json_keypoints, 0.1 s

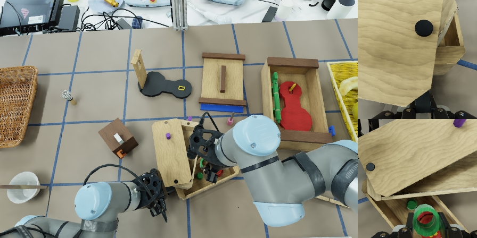R 340 -63 125, 7 23 -97, 95 -32 0, 35. L 271 79 21, 15 -43 -89, -95 -33 0, 17. Camera 174 -3 817, 41 3 -91, -3 -100 -4
{"right": {"points": [330.6, -90.6, 241.2, 313.6, -54.0, 124.9, 365.5, -71.2, 124.8]}, "left": {"points": [252.7, 130.6, 128.4, 253.1, 73.1, 21.4, 288.6, 85.4, 21.5]}}

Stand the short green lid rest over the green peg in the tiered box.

{"right": {"points": [310.7, -73.4, 226.0, 309.9, -42.4, 109.6, 329.0, -48.7, 109.5]}, "left": {"points": [252.8, 130.7, 128.4, 261.5, 76.0, 21.5, 280.4, 82.5, 21.5]}}
